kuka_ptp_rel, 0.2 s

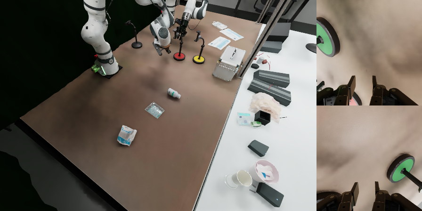R joints 26 20 21 -136 79 150 93, 297 -74 67, -24 63 -74, -79 31 52, 33. L joints 49 58 -58 -147 116 174 100, 303 192 54, 4 -65 -76, 50 67 -55, 33. Camera 816 -1084 765, -29 49 -82, 85 52 1

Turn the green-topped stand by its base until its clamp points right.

R: PTP_REL {A1 1.61, A2 -0.14, A3 1.62, A4 -0.61, A5 3.95, A6 1.16, A7 9.37}
R: GRIP(31.9)
L: PTP_REL {A1 -0.61, A2 2.83, A3 -2.17, A4 -1.58, A5 -1.95, A6 -4.73, A7 -5.55}
L: GRIP(31.8)
